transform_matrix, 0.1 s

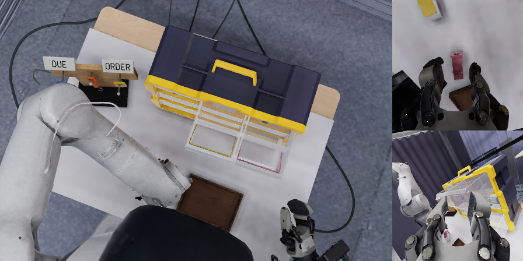R 272 -213 298, 72 59 36, 69 -55 -47, 37. L 243 138 72, 13 28 -95, 89 -45 -1, 44. Camera 204 -8 1376, 14 5 -99, 36 -93 0
right matrix: 0.085 0.686 0.723 0.272 -0.587 -0.552 0.592 -0.213 0.805 -0.475 0.356 0.298; gripper: 0.037
left matrix: 0.429 0.894 0.133 0.243 0.849 -0.449 0.278 0.138 0.308 -0.007 -0.951 0.072; gripper: 0.044

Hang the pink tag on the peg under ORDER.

right matrix: 0.086 0.686 0.722 0.272 -0.587 -0.551 0.593 -0.213 0.805 -0.475 0.356 0.298
left matrix: 0.427 0.894 0.137 0.244 0.849 -0.449 0.279 0.140 0.310 -0.003 -0.951 0.064; gripper: 0.045
